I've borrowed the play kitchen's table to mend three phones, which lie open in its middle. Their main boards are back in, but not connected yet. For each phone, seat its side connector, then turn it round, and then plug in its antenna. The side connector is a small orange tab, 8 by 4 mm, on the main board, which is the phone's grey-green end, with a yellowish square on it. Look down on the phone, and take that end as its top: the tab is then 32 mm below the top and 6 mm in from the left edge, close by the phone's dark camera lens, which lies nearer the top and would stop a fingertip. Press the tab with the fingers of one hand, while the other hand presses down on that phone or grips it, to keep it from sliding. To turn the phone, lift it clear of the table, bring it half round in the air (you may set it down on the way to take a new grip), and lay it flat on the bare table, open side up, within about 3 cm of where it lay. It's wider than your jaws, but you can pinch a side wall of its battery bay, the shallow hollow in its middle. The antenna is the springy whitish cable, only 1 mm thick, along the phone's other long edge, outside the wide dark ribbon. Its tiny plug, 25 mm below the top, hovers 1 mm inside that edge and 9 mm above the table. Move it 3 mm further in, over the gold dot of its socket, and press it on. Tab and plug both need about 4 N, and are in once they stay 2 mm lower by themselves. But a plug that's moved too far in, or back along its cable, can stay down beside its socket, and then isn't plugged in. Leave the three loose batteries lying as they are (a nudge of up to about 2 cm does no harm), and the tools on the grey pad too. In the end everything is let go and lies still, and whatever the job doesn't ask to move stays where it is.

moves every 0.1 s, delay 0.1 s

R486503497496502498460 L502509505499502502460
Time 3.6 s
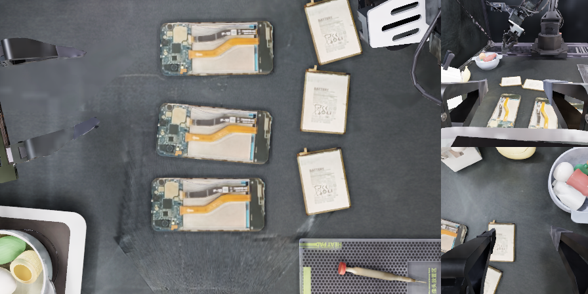C587 R540687303473578557595510531064 L459663270595518524477493597063

R472507494493505496460 L504518510498504504460
R467506493493504496460 L504521513499504505460
R462505492492504496479 L504521513500504505470
R460505493491505496492 L505523512500506506483
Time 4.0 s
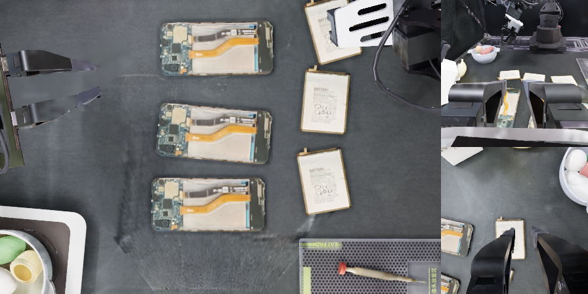C587 R532690301482584551597507524010 L460670273595523519482495598002

R463503493492505497500 L505520512500505505500
R462503492492505498500 L505518513500505504500
R459503492491505498500 L507517512500506504500
R462502493492504498500 L509512513500505502500
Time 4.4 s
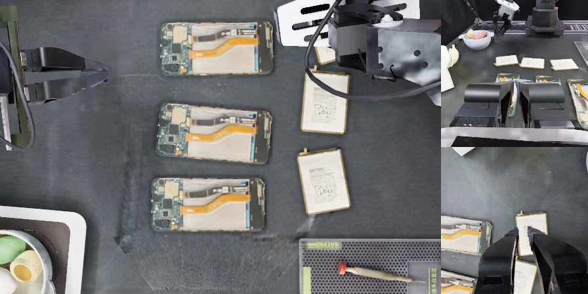C587 R520694298490590542599503516009 L461680277594532512488496599000

R462502492491505498500 L509514514500505503500
R458502491490505498500 L509515514499505503500
R462501492492505499500 L509512514499504502500
R462501492492505499500 L509513515499504502500
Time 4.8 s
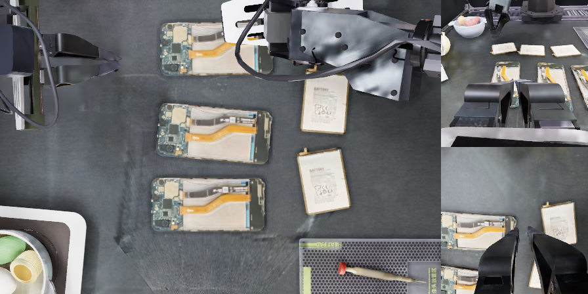C587 R508697295498595532600500509009 L463688281592538506495497600000

R458500492491505499500 L509515515499505503500
R462499492491504500500 L508513515499504503500
R467500493492503500500 L508513516500504503500
R472501495494503501500 L508514515500504503500
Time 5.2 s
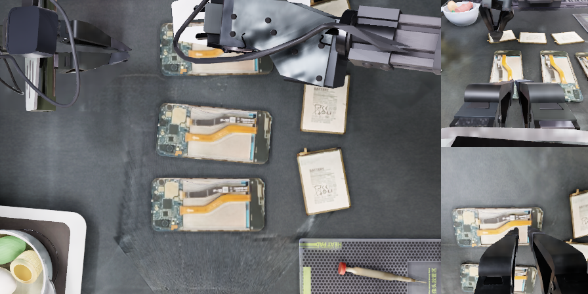C587 R496700292503598522600496503009 L464695284590544499501499600000

R475501497495503501500 L508513515500504502500
R482497499497502502500 L507505511
R488496500 L507503510500501500500
R492496501 L506502510500501500500
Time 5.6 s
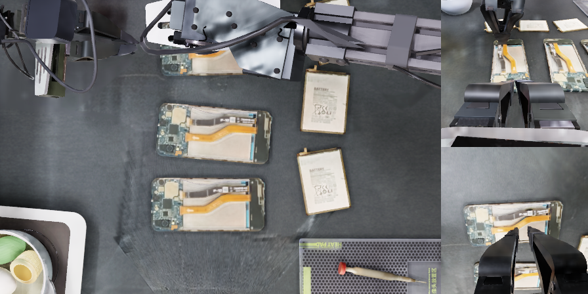C587 R491704291505598517600494501009 L466701287588547495506500600000

R493497502 L506502511500501500500
R493495502500500503500 L505501510
R493495502 L506500509501501500500
R493495502500500503500 L506500509
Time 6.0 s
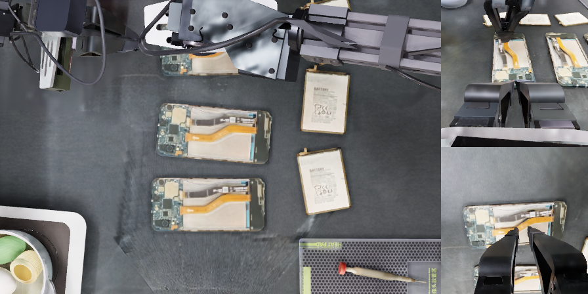C587 R491706291506599516600494501009 L466704288587549492508501600000

R493495502500500503500 L505500510501501500500
R493494503501500503500 L505498510
R493492503501500504500 L504496508
R493491503501500504500 L504494507
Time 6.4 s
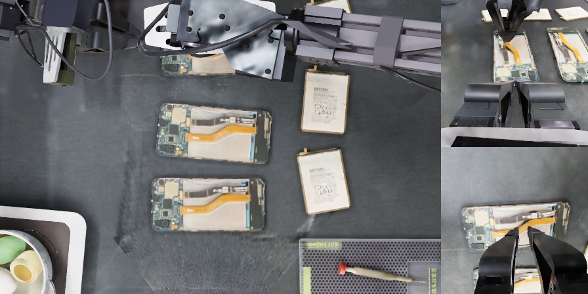C587 R491707291506599516600494501009 L467706290586551491510501599000

R494490502501500503500 L504493506
R495490502 L504493506
R495490502 L503493506
R494489502501500503500 L504492506
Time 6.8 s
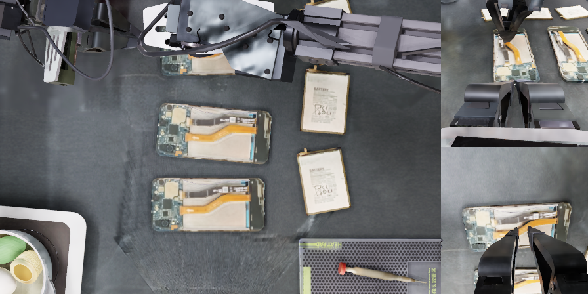C587 R490707291506599516600494501009 L467706290586551491510501599000

R495490502 L503493505
R496491502 L502494503
R498493501 L501495502
R498493501 L501496501
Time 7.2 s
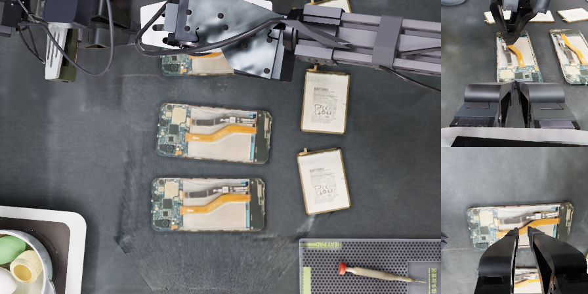C587 R489706291504599516600495501009 L468705291586550492509501600000

R499496501 L501498500
hold
hold
hold
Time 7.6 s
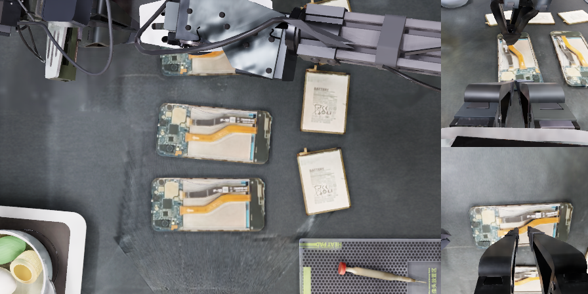C587 R489705291504599517600496501009 L468704291587550492509500600000

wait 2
R494503493 L509505500
R490507485 L519510499
R491508486 L516511497
R491514482 L514513494
R491516483 L512513496
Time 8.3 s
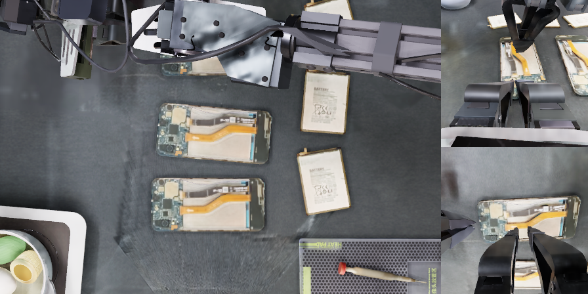C587 R486705288501599517600499500009 L473706292587549493507501600000

R492515484 L511513496
R493515485 L507511496
R495514486 L503510496
R496514487 L502509496
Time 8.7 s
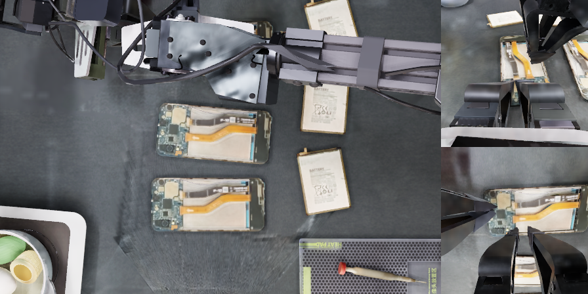C587 R483707284502599517600498500009 L476709292587549493507501600000

R496513489 L501509495
R497512490 L502507495
R498513491 L501508495
R499515492 L499510495
